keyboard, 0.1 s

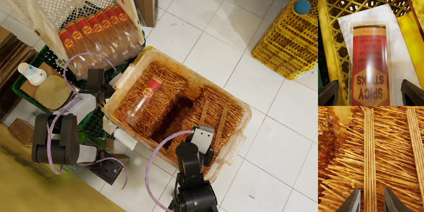R 129 687 64, 29 65 71, 95 -8 -31, 26. L -172 892 300, 44 80 40, 66 1 -75, 68. Camera 925, -1 97 24, 100 1 0

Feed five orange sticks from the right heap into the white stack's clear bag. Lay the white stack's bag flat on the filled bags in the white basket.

R> x1 L> x1
